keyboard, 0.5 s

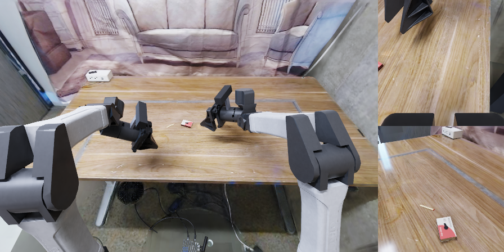R 66 536 540, -80 34 49, 52 0 85, 56. L -135 529 396, 80 58 18, 21 1 -98, 0. Camera 626, -1 73 69, 100 1 0

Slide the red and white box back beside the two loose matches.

R> r1 x1
